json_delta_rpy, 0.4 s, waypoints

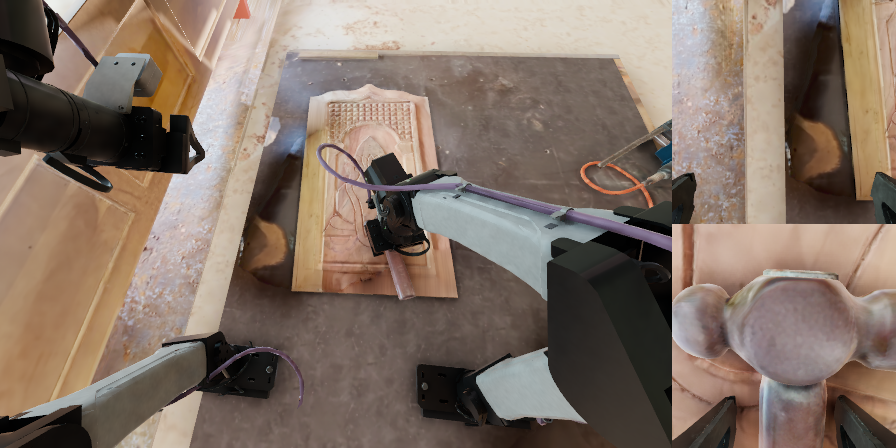R 272 -74 34, 9 4 -100, 34 -94 -1, 50. L 282 274 308, 48 0 -88, -1 -100 -1, 90. Camera 60 0 601, 40 7 -91, 9 -100 -4

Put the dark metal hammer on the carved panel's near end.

{"right": {"position": {"x": 2.8, "y": 0.3, "z": 52.9}, "rotation": {"roll": 0.2, "pitch": -1.8, "yaw": 0.1}, "grip": 0.58}, "left": {"position": {"x": -0.1, "y": 0.0, "z": 0.1}}}
